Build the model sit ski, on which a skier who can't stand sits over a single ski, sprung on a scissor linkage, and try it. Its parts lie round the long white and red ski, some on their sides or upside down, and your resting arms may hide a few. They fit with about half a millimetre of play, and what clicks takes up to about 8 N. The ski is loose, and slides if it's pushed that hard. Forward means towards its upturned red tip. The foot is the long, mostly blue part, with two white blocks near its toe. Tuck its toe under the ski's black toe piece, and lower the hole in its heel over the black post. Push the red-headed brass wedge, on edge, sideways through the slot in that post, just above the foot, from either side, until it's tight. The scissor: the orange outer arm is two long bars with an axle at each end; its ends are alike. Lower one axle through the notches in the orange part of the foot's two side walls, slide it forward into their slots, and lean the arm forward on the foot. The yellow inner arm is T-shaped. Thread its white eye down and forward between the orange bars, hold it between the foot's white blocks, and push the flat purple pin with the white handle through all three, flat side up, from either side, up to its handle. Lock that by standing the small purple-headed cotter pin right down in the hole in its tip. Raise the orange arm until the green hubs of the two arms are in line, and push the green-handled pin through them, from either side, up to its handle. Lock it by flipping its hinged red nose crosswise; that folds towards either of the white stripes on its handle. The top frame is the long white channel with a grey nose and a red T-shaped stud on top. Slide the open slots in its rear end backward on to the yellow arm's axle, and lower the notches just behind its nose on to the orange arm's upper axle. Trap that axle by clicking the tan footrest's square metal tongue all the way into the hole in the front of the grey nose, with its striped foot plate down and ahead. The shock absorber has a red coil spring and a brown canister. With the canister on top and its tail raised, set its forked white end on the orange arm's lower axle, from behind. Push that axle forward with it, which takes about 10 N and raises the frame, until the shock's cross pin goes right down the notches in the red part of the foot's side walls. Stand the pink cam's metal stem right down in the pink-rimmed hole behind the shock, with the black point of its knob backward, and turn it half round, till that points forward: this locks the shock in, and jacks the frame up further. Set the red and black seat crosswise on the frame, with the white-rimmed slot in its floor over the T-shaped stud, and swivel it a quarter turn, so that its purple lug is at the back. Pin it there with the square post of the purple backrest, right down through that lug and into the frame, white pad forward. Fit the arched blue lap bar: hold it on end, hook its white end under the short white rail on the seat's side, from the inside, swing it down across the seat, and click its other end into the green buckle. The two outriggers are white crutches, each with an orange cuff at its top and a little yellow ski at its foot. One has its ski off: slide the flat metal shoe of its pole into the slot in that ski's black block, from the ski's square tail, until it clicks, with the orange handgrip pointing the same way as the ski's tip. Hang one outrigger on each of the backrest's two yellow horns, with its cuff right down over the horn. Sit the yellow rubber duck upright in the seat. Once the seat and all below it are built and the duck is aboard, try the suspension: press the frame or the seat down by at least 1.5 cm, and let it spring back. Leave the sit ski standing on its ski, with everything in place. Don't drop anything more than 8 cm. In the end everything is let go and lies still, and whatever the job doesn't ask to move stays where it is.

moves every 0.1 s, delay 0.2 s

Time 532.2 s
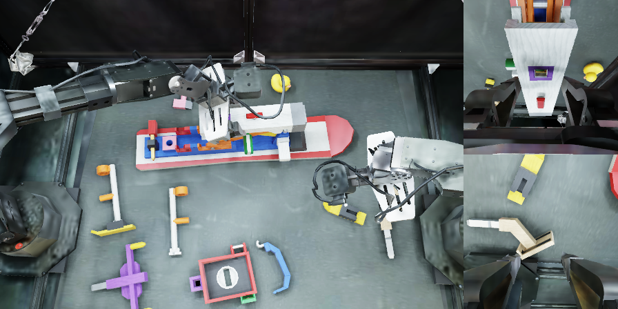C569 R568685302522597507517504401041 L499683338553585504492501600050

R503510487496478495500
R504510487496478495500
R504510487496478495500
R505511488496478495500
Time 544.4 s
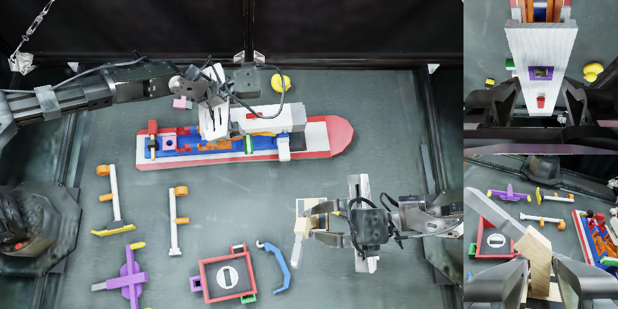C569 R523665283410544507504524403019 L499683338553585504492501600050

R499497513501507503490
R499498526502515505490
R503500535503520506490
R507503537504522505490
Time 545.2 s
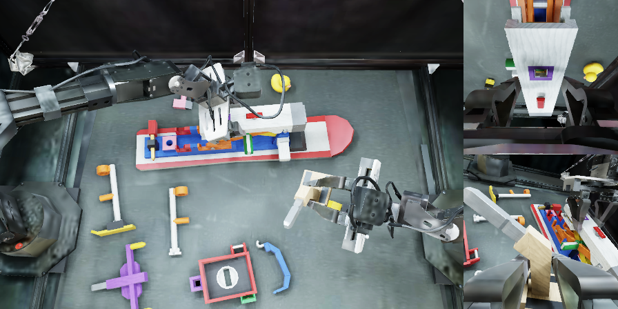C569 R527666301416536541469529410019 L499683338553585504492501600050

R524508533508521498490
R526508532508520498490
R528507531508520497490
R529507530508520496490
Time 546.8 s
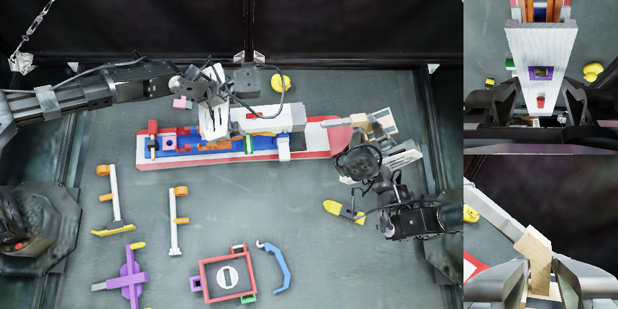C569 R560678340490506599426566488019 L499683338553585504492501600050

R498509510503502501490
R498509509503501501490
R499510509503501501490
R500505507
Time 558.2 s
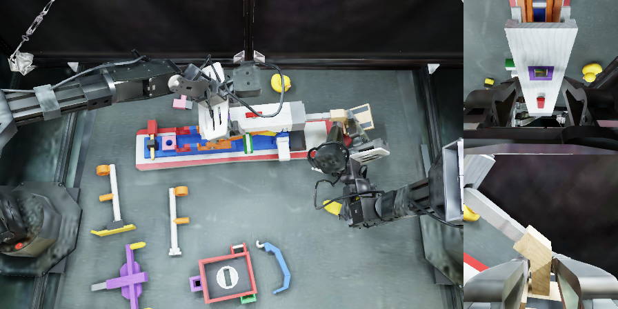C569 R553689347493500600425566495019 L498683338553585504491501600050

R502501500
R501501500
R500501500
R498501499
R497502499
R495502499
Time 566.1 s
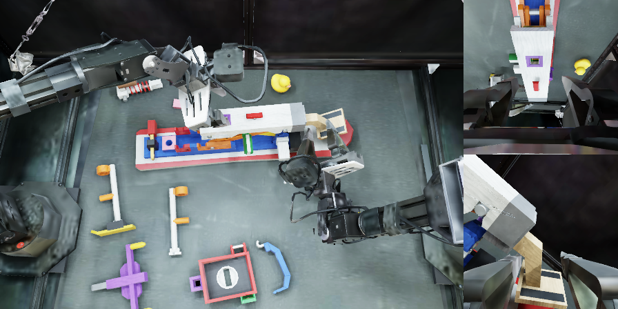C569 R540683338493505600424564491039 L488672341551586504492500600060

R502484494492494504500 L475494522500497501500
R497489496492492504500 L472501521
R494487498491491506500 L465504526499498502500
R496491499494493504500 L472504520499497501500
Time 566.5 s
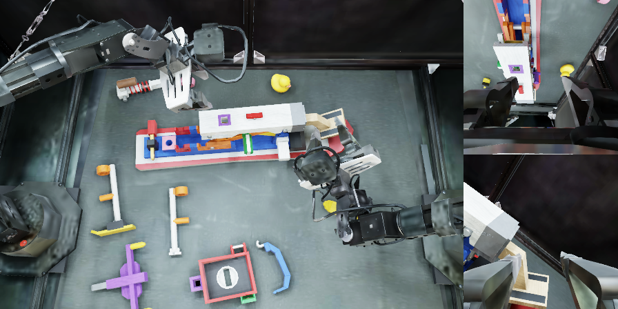C569 R541675335485514598421558479039 L480669349550586506491498600060

R494492501494493503500 L472507517499497501480
R490493502494492504500 L469511515499498502480
R487492503493490505500 L463513520499497502488
R490494503495493504500 L469510516498497501500
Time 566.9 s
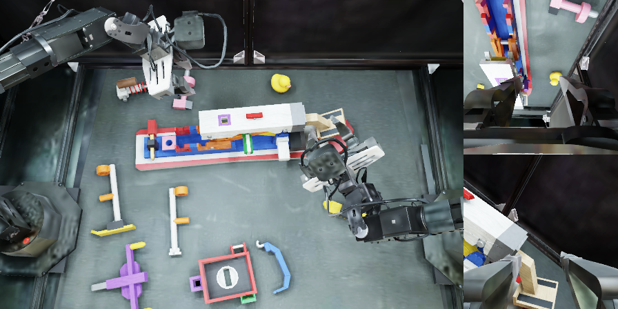C569 R537672334474521594420550466039 L471671356549587507490497599041

R490493502496492503500 L469510514498497501500
R487492501495491503500 L467511512498498501500
R485490502494490504500 L461513515498497501500
R489492502496493503500 L469511511498497500500
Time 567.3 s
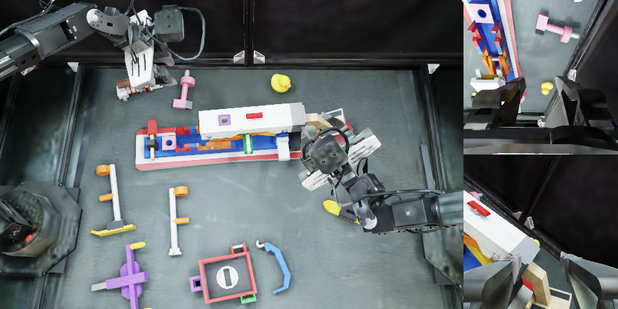C569 R532670334462526589422543455039 L460674362547588508488497599040

R487490502497492503500 L468511509498497500500
R484488500497490504500 L467512508498497500500
R482485501496489505500 L460514509499496500500
R486487501497492504500 L468511507498496500500
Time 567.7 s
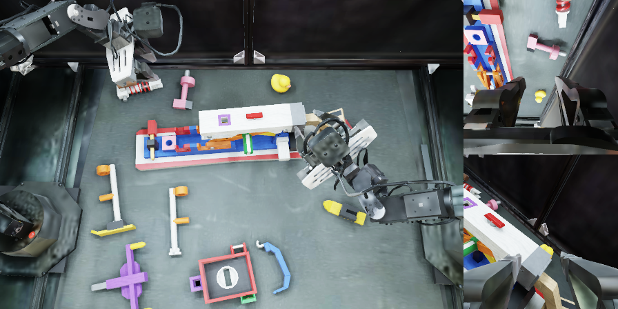C569 R528668334452529583426537444039 L450677367547588509487497599040

R486485500497491504500 L468511505498497500500
R485482499497489504500 L466512503498498499500
R483479499496487505500 L458514504498497499500
R487483501497491504500 L467511502498496499500
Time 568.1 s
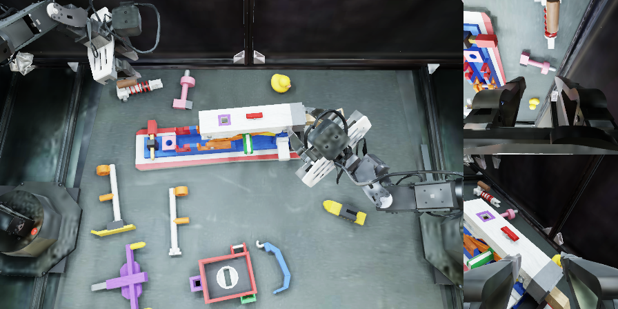C569 R523664333441531575432532434039 L439681370547588510485497599040

R488483499498490502500 L468512499498496499500
R487480497498487502500 L466515497498497499500
R488477497498486502500 L462515499498496498500
R491475497498484500500 L473520500499495498500
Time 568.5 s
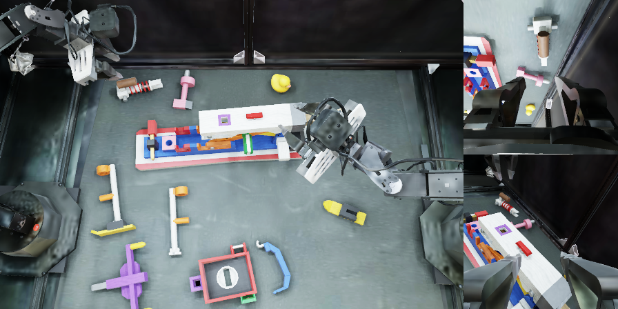C569 R519659331430532564442527423039 L427684371547588511483497598040

R494474495499481498500 L487525499499496498500
R502474494500480494500 L499526498498498499500
R509478494500480491500 L503525497496499500500
R520482496501482487500 L504518496496499499500
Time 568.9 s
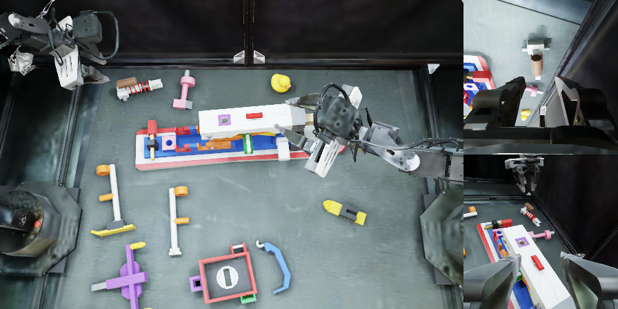C569 R517652329419535546461525412039 L421689373548586515480495598040

R528487497501484484500 L503513495496499499500
R536493500502488481500 L502510494496500500500
R540496501501491481500 L501508494496500500500
R531498502500495486500 L502508493496500500500
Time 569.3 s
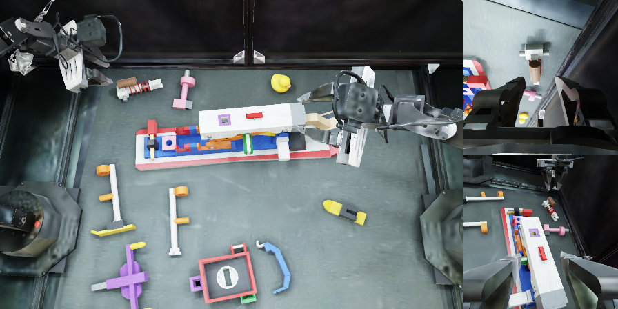C569 R525648326418550529485531406039 L421692374548586515479495598040

R531500503500497487500 L501508495497500500500
R535500503499498486500 L501508494497500500500
R535499504499499486500 L501508494496499499500
R537500505499501486500 L501507494496499499500
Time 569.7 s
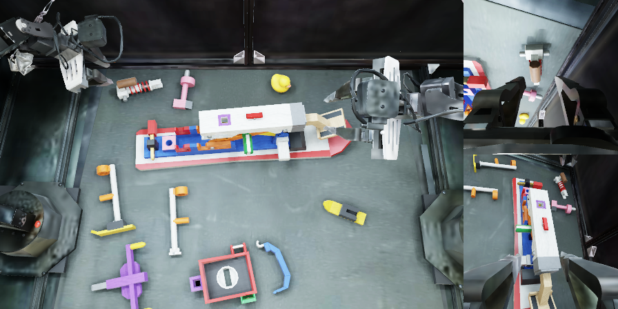C569 R537648326427564524498533405039 L421692374548587515479495598040

R538501504498502484500 L501508494496500499500
R535500504498502486500 L501508494497500500500
R536499504498503486500 L501508494496500500500
R538499505498504486500 L501507494496500500500
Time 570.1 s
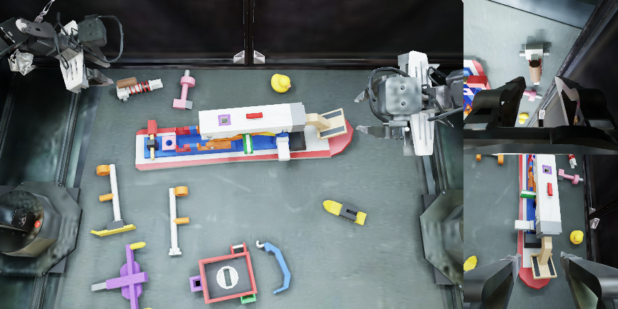C569 R551649326440577523503531405039 L422692374548586515479495598040

R535499504497504487500 L500507494497500500500
R536497504497506486500 L501508495497499500500
R539497504496507485500 L501507495497499499500
R534496504497506487500 L501508493496500499500
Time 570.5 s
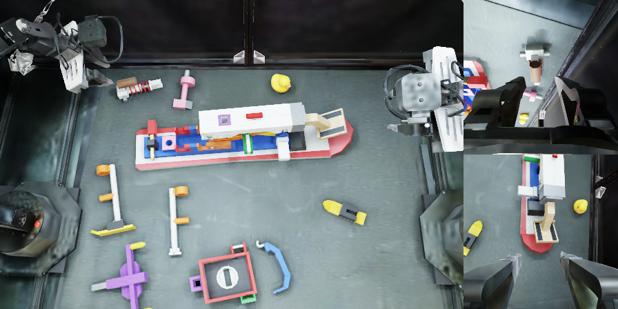C569 R564650327455586524504528404039 L421692374548587515479495598040

R532494507496507487500 L501507494496500499500
R528492508496507488500 L500507494496500500500
R526493508496507488500 L501507494497500500500
R517495507497505492500 L501507495497500500500
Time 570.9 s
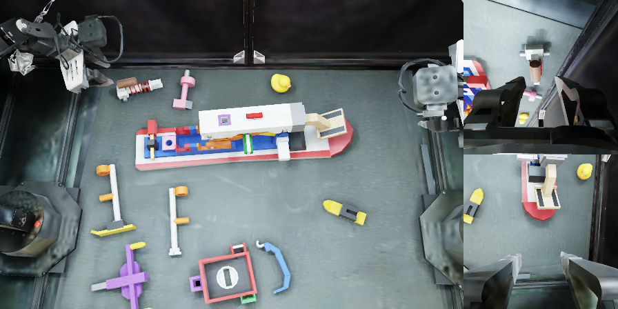C569 R576648327472593523501525403039 L422692373548586515479495598040

R511496509497505493500 L501507495497499500500
R508495512497505494500 L501507495497499500500
R506495512497504494500 L500507494496500500500
R505496511498503495500 L501507494496500499500
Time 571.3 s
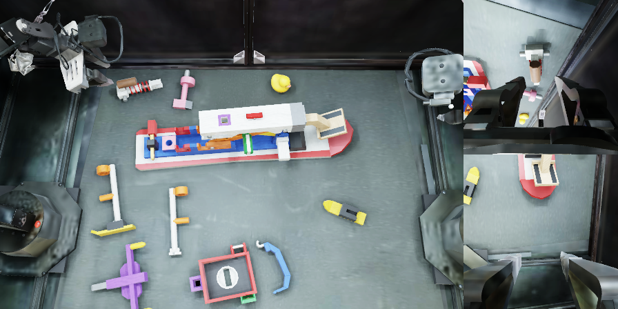C569 R581646330482596522498522403039 L421692374548587515479495598040

R504496510498503496500 L501507494497500499500
R504497510498503496500 L501507495497499500500
R504497510498504496500 L501507494496500500500
R503497509498503496500 L501508494496500500500
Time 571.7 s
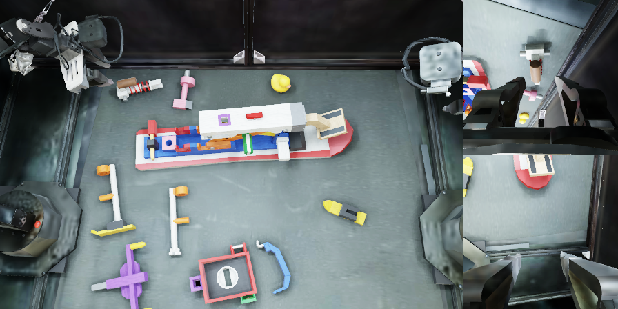C569 R583645332488597522497521402039 L422692374548586515479495598040

R502498507498502498500 L500507495497500500500
R501499505 L500507495497499500500
R500499504 L500507495496499500500
R499499503 L501507495497499499500
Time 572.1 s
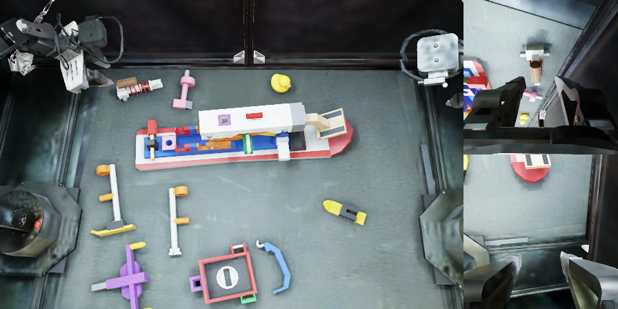C569 R585644334492597521495520402039 L421692374548587515479495598040

R499499502 L501507494496500499500
R498500502 L501506495497500499500
R499500502 L501506495497500500500
R499500502 L500506495497500500500
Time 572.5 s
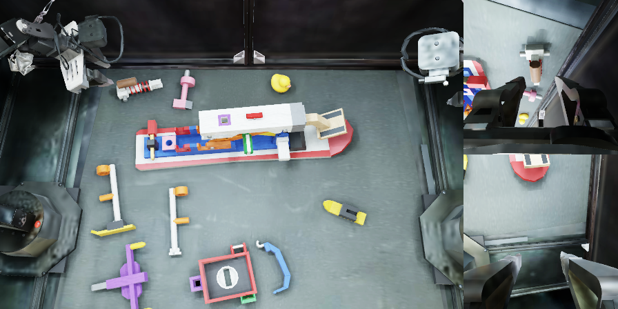C569 R585644334492598521494520402039 L422692373548586515479495598040

R499500502 L501506495497500500500
R499500502 L500507495497499500500
R499500502 L501507495497499499500
R498500502 L501506495497500499500
R499500502 L501506494496500499500
R499500503 L500507494496500500500
R498500503 L500507495497499500500
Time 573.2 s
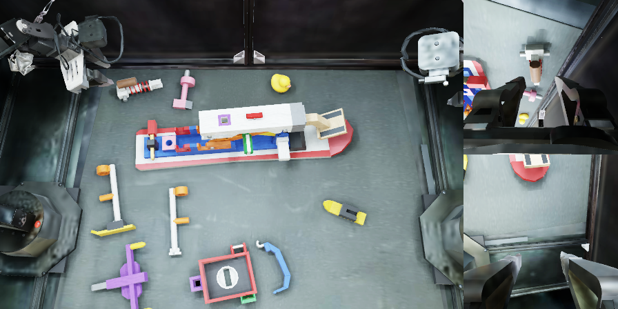C569 R585644334492598521494520402039 L422692373548586515479495598040

R498500503 L500507496497499500500
R499500502 L501506495497500500500
R499500502 L500507494496500500500
R499500502 L501506494497500499500
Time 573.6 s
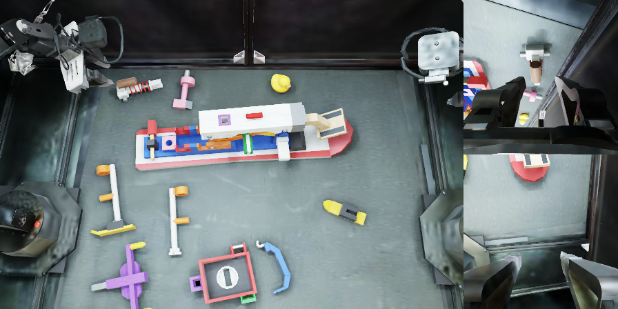C569 R585644334492598521494520402039 L421692373548587515479495598040

R499500502 L501506495497499499500
R499500502 L505513496497499499500
R499500502 L508519496497499499500
R499500502 L510523496497499500500
R498500502 L509521495497500500500
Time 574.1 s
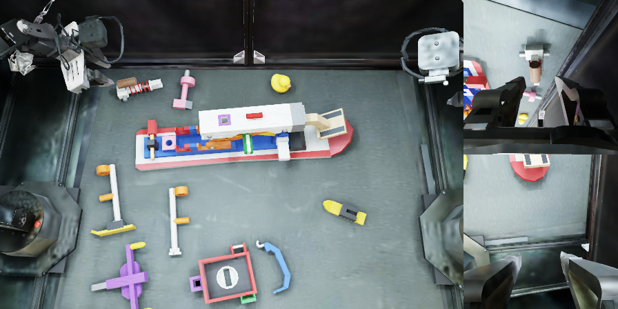C569 R585644334492598521494520402039 L422694374548586515478495597040

R498500502 L507518495497500500500
R498500503 L506517494496500500500
R498500503 L506516494496500499500
R499500502 L505515494496500499500
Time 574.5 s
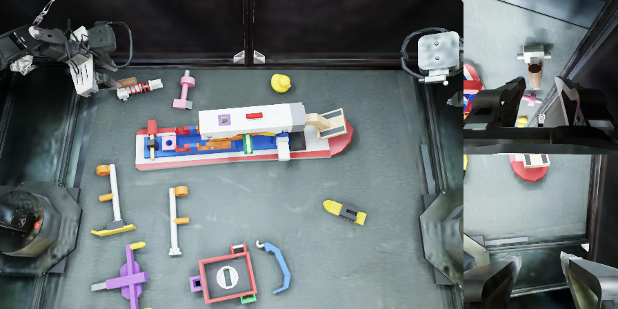C569 R585644334492598521494520402039 L425698374548586516478495597040

R499500502 L504516494496500500500
R499500502 L505516494497500500500
R499500502 L504512494
R499500502 L502510493497500500500
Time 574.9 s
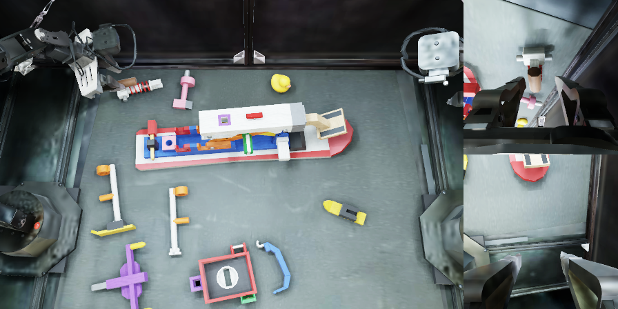C569 R585644334492598521494520402039 L426701375548586515478495597040

R498500503 L501508492496500500500
R499500502 L500509493496500500500
R499500502 L500508493496499500500
R499500502 L501508493496500500500
R499500502 L501507493497500500500
R499500502 L501507494497500500500
R499500502 L500508493496500500500
R499500502 L500507494497499500500
R498500503 L500507494497499500500
R498500503 L500507493497500500500
R499500502 L501506494497500499500
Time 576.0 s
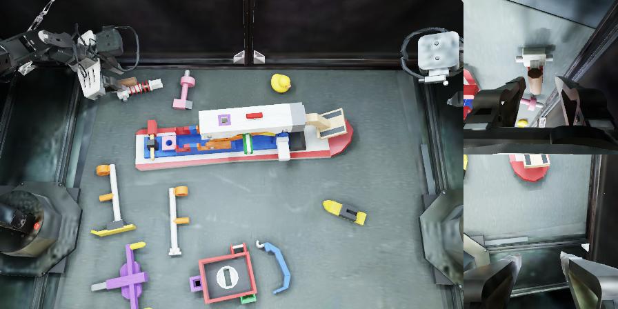C569 R585644334492598520494520402039 L427701375548586516478494597040

L501507493496500499500
L501507493496500500500
L500508493496500500500
L499508494497500500500
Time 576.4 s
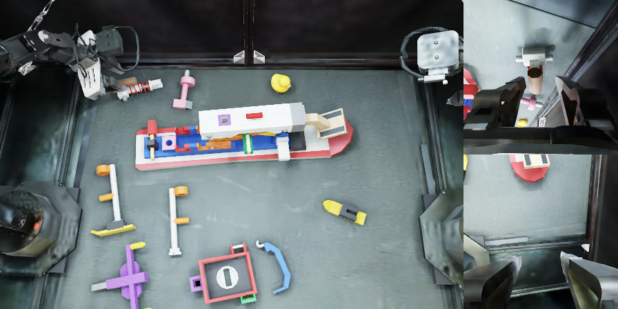C569 R584644334492598520494520402039 L427701375548586515478495597040

L500508494496499500500
L500507493496499500500
L500507493497500500500
L500507494497500500500
